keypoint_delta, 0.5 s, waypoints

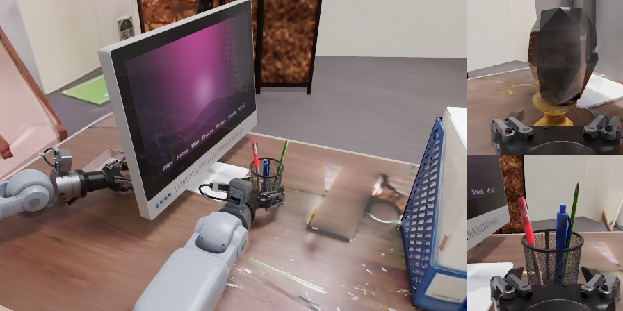R 85 590 759, 39 24 89, 92 0 -40, 90. L -239 609 829, 80 24 56, 57 0 -82, 90. Camera 637, 0 55 83, 100 0 0

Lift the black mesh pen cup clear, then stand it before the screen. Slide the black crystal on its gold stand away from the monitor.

R508505519500500499500500500 L521508513500500501499500501
